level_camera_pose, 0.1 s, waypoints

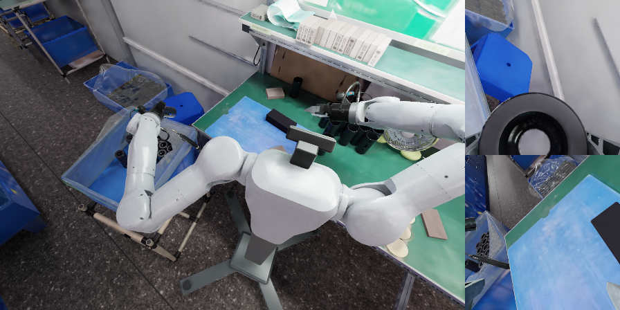R 321 624 634, -72 48 49, 68 63 37, 75. L -332 710 727, -7 50 86, 58 -68 44, 52. Camera 860, 0 83 56, 100 0 0
R580656408428548549568563537075 L417678432493550586558432544052

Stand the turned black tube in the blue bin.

R590658401445564553583547528076 L395686421468559574559451564034
